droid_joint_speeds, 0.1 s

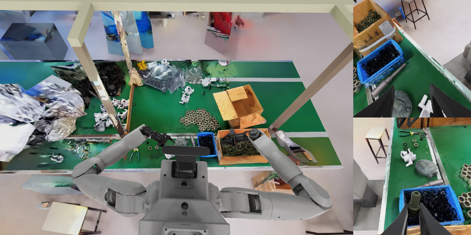R joints -3 -80 22 111 -46 -1 61, 422 -277 255, 1 86 -50, 100 -3 -3, 15. L joints 27 56 -51 -112 20 -9 63, 395 59 203, -27 -84 -48, -84 45 -31, 46. Camera -108 38 1422, 51 0 -86, 3 -100 2

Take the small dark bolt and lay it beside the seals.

[-0.01, 0.21, 0.05, 0.03, -0.03, 0.02, -0.01, 1.00, -0.09, -0.02, 0.06, -0.04, 0.18, 0.12, -0.21, 0.49]
